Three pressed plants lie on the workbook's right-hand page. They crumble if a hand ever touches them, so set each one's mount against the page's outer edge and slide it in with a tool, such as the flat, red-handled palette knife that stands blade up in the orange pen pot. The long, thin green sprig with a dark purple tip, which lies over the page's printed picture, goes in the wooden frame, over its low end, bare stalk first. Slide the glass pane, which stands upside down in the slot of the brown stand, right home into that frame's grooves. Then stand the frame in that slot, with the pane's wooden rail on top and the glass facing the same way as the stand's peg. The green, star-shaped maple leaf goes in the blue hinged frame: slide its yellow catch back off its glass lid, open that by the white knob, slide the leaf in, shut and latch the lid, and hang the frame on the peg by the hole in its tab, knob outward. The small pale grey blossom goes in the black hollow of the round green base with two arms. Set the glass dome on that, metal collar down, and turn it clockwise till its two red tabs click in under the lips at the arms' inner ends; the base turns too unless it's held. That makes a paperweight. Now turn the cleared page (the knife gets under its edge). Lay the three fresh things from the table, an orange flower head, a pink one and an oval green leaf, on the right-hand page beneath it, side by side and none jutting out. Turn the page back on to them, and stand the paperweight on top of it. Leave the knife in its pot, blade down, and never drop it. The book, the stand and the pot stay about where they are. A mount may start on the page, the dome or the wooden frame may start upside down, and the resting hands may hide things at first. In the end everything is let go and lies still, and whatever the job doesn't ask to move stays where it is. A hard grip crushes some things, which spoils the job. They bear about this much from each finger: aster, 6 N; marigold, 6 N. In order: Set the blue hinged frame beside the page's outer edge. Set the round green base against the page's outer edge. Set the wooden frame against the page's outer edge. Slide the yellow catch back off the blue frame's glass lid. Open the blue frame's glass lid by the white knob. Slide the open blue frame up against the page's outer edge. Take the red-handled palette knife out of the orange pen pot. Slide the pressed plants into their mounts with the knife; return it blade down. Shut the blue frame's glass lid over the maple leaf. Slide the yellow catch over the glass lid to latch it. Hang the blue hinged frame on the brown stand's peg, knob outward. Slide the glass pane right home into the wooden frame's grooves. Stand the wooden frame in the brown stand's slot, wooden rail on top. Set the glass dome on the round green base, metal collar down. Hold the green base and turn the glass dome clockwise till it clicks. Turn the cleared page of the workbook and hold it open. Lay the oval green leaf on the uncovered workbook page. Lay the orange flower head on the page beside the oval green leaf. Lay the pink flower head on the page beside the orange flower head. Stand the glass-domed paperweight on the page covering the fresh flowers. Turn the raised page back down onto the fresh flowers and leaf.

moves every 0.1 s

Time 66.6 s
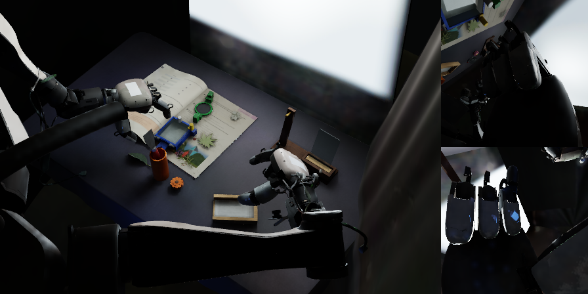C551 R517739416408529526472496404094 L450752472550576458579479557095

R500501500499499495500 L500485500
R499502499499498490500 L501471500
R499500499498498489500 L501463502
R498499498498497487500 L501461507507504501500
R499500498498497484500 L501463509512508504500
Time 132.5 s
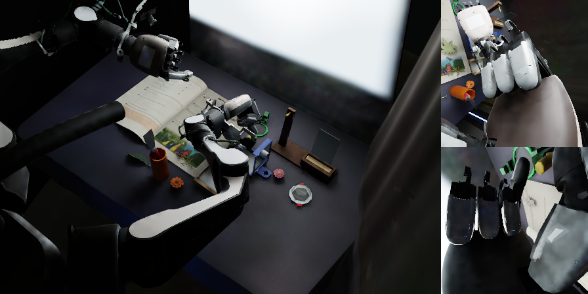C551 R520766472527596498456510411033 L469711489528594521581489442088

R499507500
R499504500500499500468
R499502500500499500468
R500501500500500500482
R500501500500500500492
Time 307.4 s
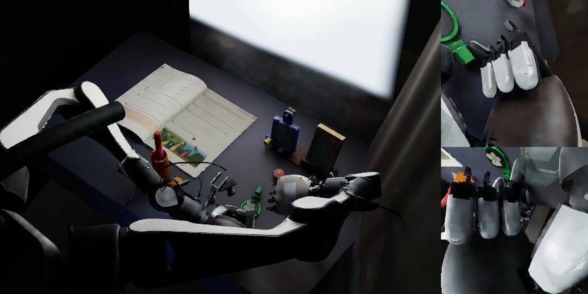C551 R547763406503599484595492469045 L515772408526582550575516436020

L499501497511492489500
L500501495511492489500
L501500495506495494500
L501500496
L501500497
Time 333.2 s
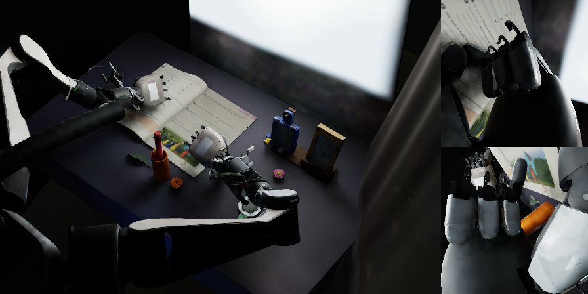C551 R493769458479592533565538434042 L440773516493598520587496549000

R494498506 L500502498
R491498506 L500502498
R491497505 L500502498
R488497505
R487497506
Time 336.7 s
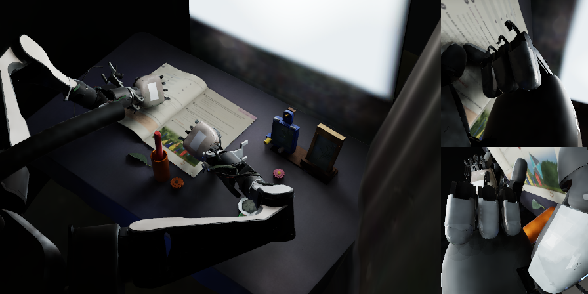C551 R489769462481593531565536433042 L440773517493598520587497549000

R499478500
R498470503
R496464505
R494461507
R491460509
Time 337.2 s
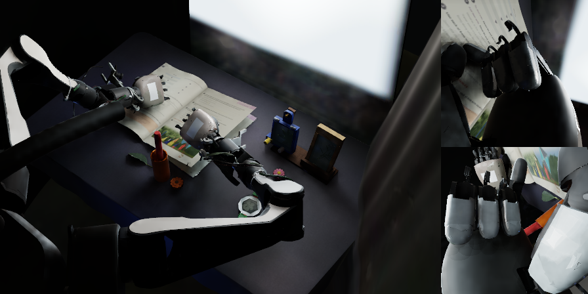C551 R487757463482593530565535433042 L439773517492598520587497549000

R489461510
R488462511
R485464512
R483466513
R480470515500499500500
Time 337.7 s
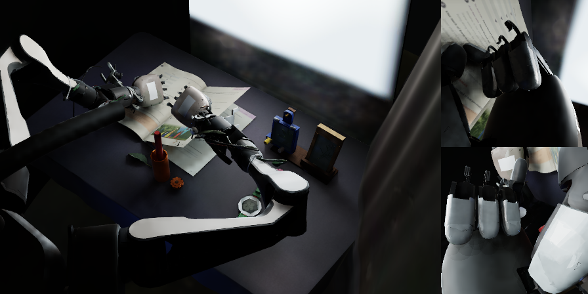C551 R482741469481593531565536433042 L439773517492598520587497550000

R478473516499499499500
R477478516498499497500
R477484514497499496500
R481491511496499496500
R488498506497499498500
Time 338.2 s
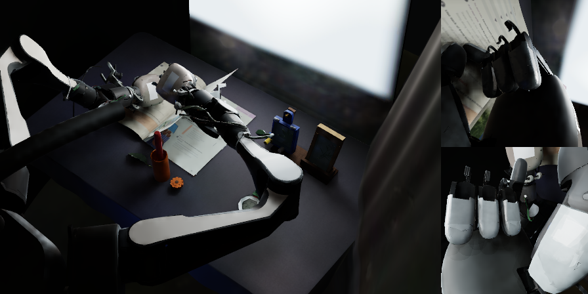C551 R474731476485595528567531433042 L439773517492598520587497550000

R490501505497500498500
R493501506497501497500
R497497508498501496500
R499495508499501496500
R501495508499501496500
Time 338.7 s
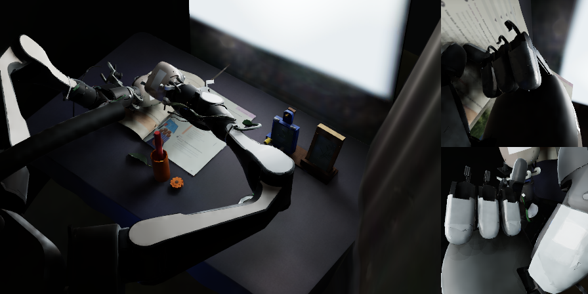C551 R467732477488597521570524432042 L439773517492598520587497550000

R501496507499501497500
R502495508500501496500
R502496507
R504497505
R506499503
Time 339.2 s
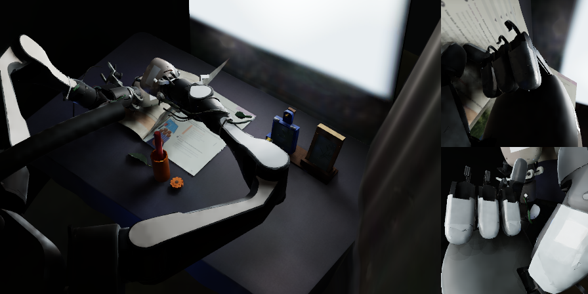C551 R465731479491597520571521433042 L439773517492598520587497550000

R508500502
R508500502
R508500502
R508500501
R507500501
R505500500
R504500500
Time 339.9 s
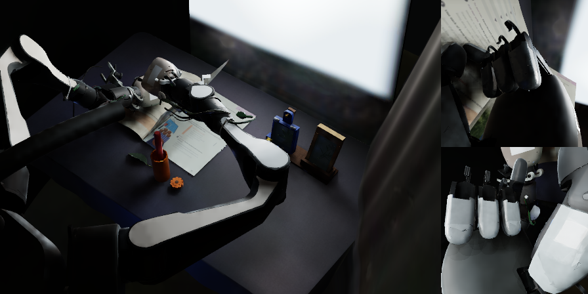C551 R466731479491597521570521432042 L439773517492598520587497550000

R502500500
hold
hold
hold
L500478501
L500456501
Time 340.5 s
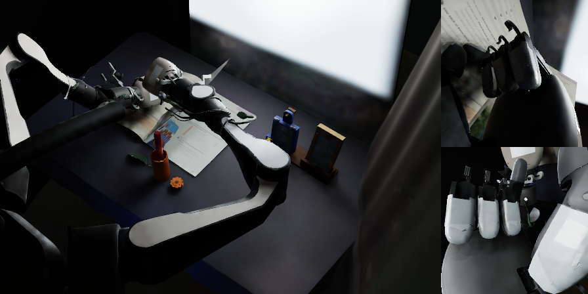C551 R467731479491597521570521432042 L440772513492598516587499549000

L497440507502500501514
L491430519505499501505
L484424529508497501508
L482425529508497502509
L482428526507497499510
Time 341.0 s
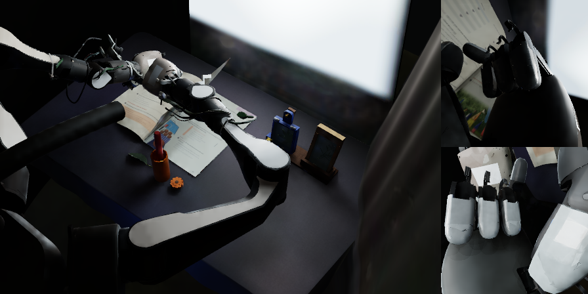C551 R467731479491597521570521432042 L442746515490598518589501546003

L483432524506497496509
L485433523506499495514
L488434522506500494512
L496448519505504496520
L505464514503506497518
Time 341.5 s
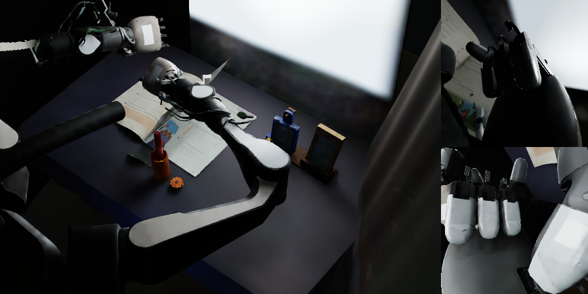C551 R467731479491597521570521432042 L445720520496597525592494538018

L517479505498508496513
L524485503498510498509
L521488506500509500506
L522492506501509502516
L524495506501510504515
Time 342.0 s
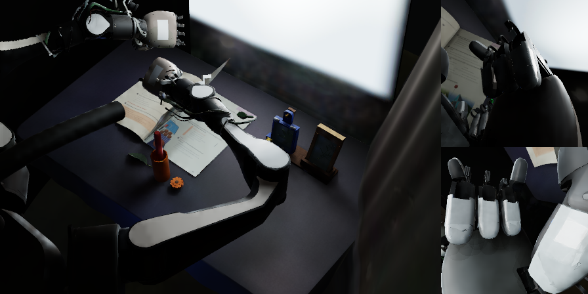C551 R467731479491597521570521432042 L460716517500598522598496517030

L520497506501508503512
L521498506502508504508
L524499505502510504506
L519498507502508503505
L521499504501508503510
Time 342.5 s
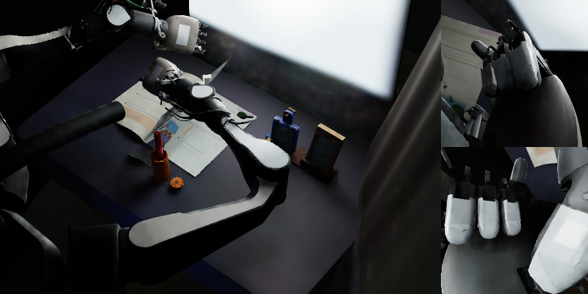C551 R467731479491597521570521432042 L475716514497597523600504496036

L524500504502510505510
L517500506502507503508
L520501504502508503507
L524502503502510504506
L517502506502507504505
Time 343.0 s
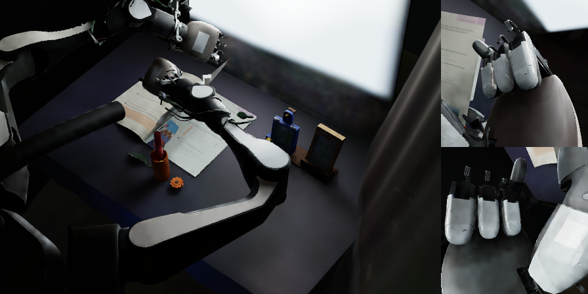C551 R467731479491597521570521432042 L488718511494596526596513476042

L519503502501507504500
L519505501501508504500
L518505502501507503500
L508503506501503501500
L505502508501502501500
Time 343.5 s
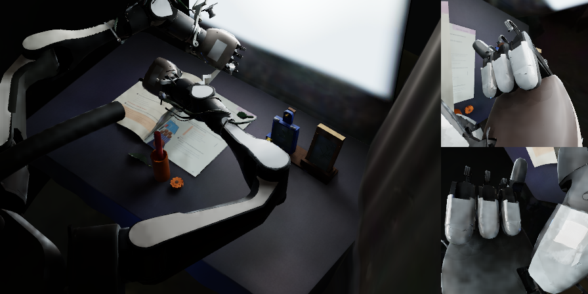C551 R467731479491597521570521432042 L500720505493596527590518460042

L503503509501502501500
L502503510501501501500
L501503510502500501500
L500502510502500501500
L499501510501500500500
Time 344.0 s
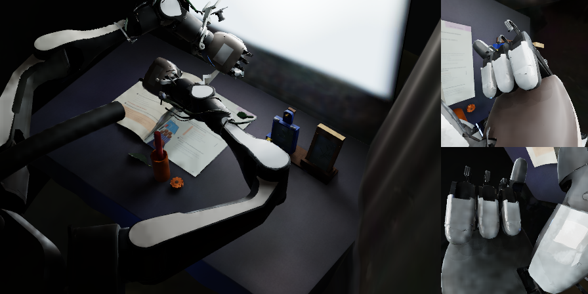C551 R467731479491597521570521432042 L504722503491596528586521454042

L498501512501499500500
L497502513502499500500
L498502512502499500500
L495501513
L493499514501497499500
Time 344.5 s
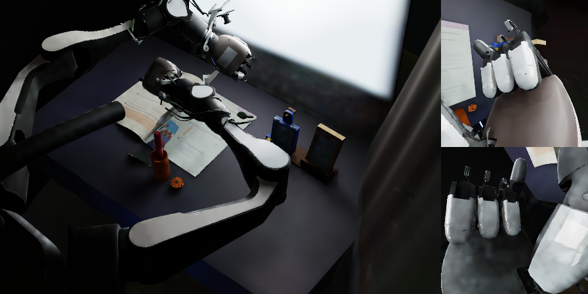C551 R467731479491597521570521432042 L507723502491595529584523450042

L491499515501496499500
L490499516501496499500
L490498516502496499500
L490498516502496499500
L493499512501497499500
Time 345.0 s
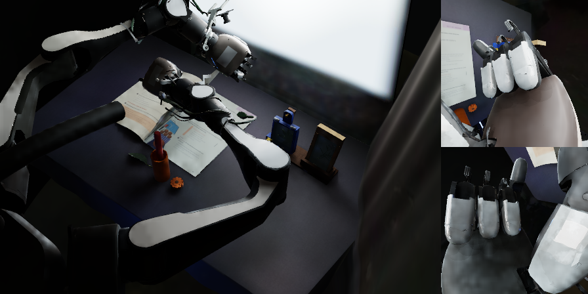C551 R467731479491597521570521432042 L506723503491595529584523451042

L495499508
L497500505
hold
hold
hold
L497507503
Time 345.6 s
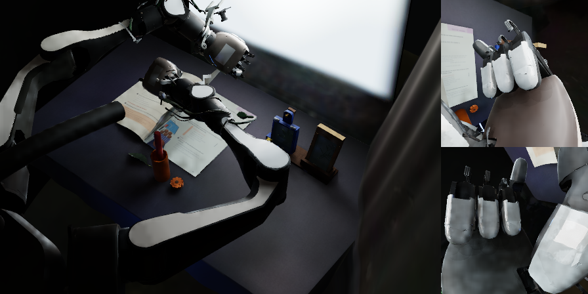C551 R467731479491597521570521432042 L505723505491595530585523452042

L494514505
L491517506500500500495
L492515507500500500495
L493512506
L496507503
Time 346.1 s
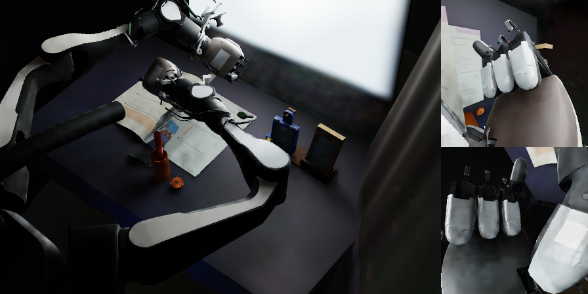C551 R467731479491597521570521432042 L502729508491595530585523452042

L497506501499499500494
L497506502500500500494
L497507503
L496508503
L496508503
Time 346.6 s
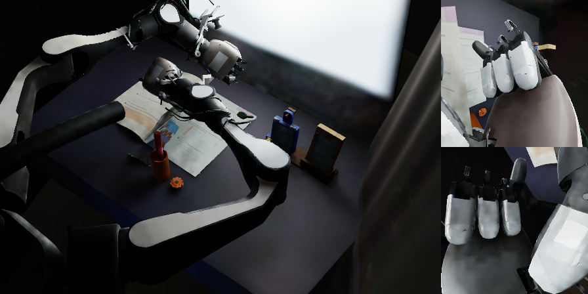C551 R467731479491597521570521432042 L501732509491595531585523452038

L498506501
L499503500
hold
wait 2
R505486496501502501500 L501500499500500500493
R511473492503503502500 L500500500500500500493
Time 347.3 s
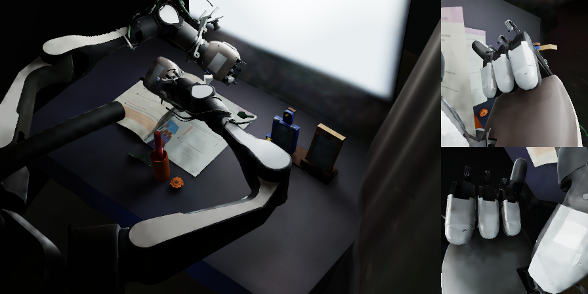C551 R468729478491597521568522430042 L500733510491595530585523453035

R513470493505503501500
R498476487503505504500 L500500500500500500494
R483481482501506507500 L500500500500500500495
R480487483501503505500
R473494484499504506500 L493497506496497497500
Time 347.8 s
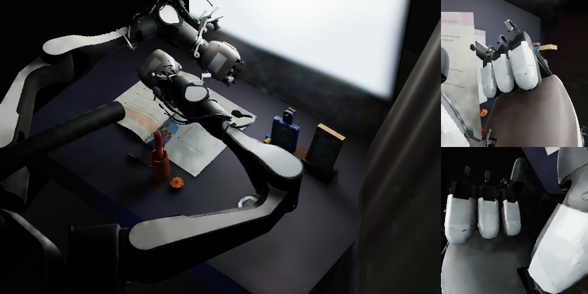C551 R465719473485596525561529426042 L501733509492595529585522453028

R468498485498508507500 L485494512492494494500
R470500487498507506500 L482493515492493494500
R464502484497509506500 L475493521495492491500
R461505481495514505500 L473493523497492488500
R471504486497509503500 L478496518498494493500
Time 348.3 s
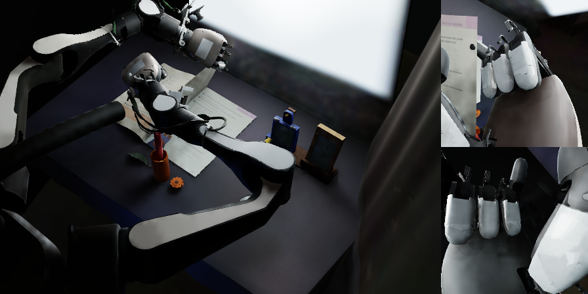C551 R453719467481595524541530414042 L492729517504598520592505460028

R470506488496508501500 L477497518498493492500
R473511490494514499500 L476496520498492488500
R475517491493517497500 L471499521497491487500
R472521491493515495500 L467501525498490487500
R474525494492515495500 L466503526499489487500
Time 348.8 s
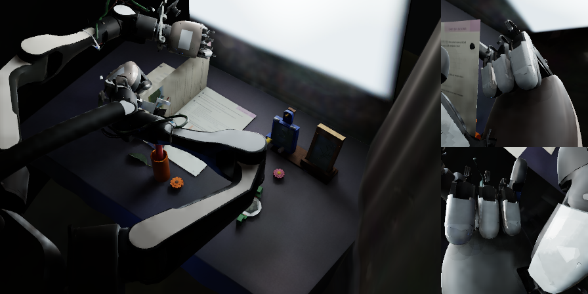C551 R444725463490598519518520404042 L483729525523595519594483471028

R477529496491516495500 L467505526500489488500
R482530496492516495500 L467508525500489489500
R484528496492517495500 L470509523501490489500
R485530495492517495500 L482506513500494494500
R488531495492517495500 L493503504
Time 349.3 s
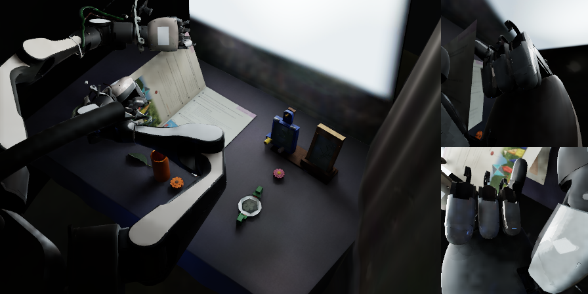C551 R441739461503600506489506401042 L469732536532591527595471485028

R490535494493517497500
R493535494495516498500 L502500498
R494526495496511498500 L502500499
R496522495498508498500 L502500499
R497519496500506499500
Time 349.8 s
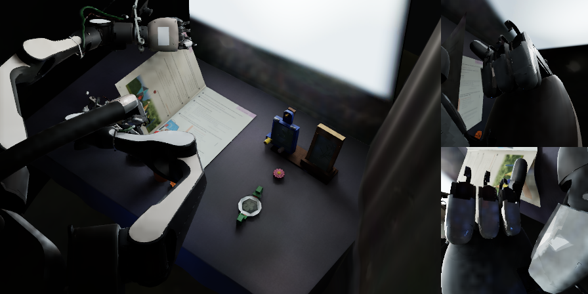C551 R440753459506600498468500405042 L469732536532591526594471485028

R498517497500505500500
R499514497499505500500
R499512497499504500500
R499510498500503500500
R498508498500503500500
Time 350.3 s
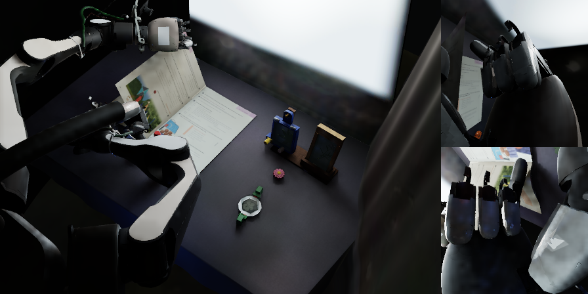C551 R440759458506600497461500408042 L469732536533591526594471485028

R499508498
R499508498500503500500
R499508498
R498505499
R498502499
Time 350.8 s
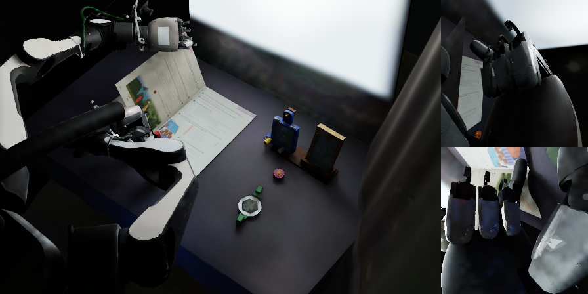C551 R441762457506600497458500409042 L469732536533591526594471485028

hold
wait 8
R499509502500500500506
R498515503500500500506
R498516502
R498514500
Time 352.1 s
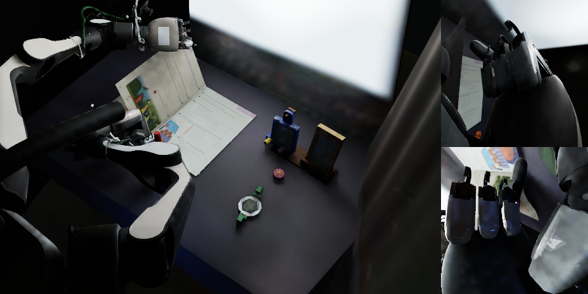C551 R440766458506600497458500409042 L469732536533591526594471485028

R498511501
R499510501
R499507500
R500507500
R500507500
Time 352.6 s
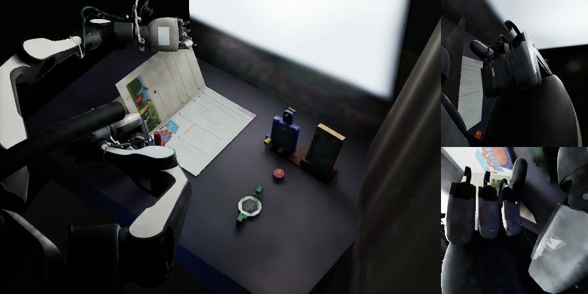C551 R439770458506600497458500409042 L469732536533591526594471485028

R501508500
R501508500
R500505500
hold
hold
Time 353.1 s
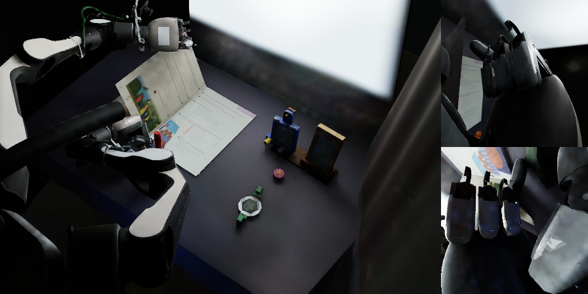C551 R439772458506600497458500409042 L469732536533591526594471485028

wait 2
R501500500500501500495
R501500500500501500495
R501500500500500500489
R501500500500500500489
R500500500500500500489
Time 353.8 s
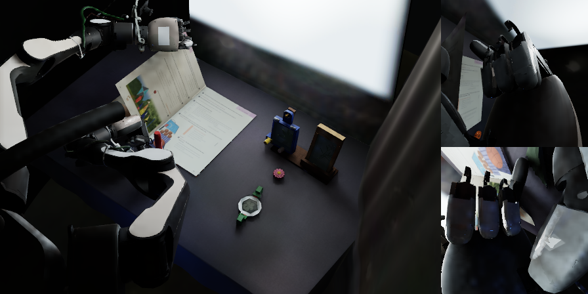C551 R439772458506600497458500409033 L469732536533591526594471485028

R500500500500500500489
R500500500500500500489
R500500500500500500489
R500500500500500500489
R500500500500500500491
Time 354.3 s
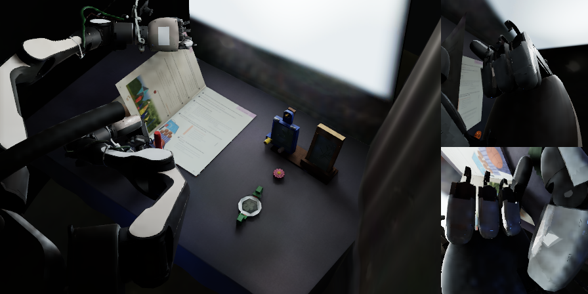C551 R439772458506600497458500409015 L469732536533591526594471485028

R500500500500500500493
R500500500500500500494
R500500500500500500495
hold
hold
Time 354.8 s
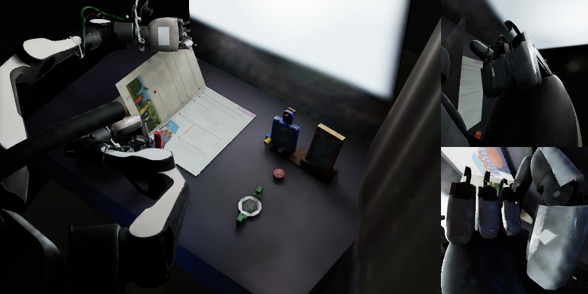C551 R439772458506600497458500409000 L469732536533591526594471485028

hold
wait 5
R500491500
R500482500
R500473501500499500500
R500464505501497500500
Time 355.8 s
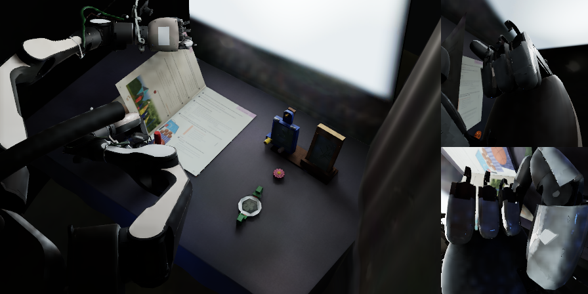C551 R439767457506600495459498409000 L469732536533591526594471485028

R500459506501495500500
R500458505501494500500
R501473504501497500500
R502489503
R502498501
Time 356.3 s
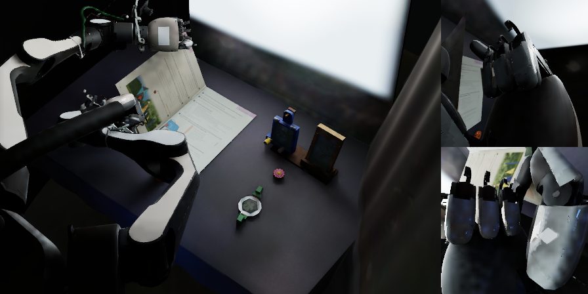C551 R438753460506600498464500407000 L469732536533591526594471485028

R502502498
hold
hold
hold
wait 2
R502482504502492500500
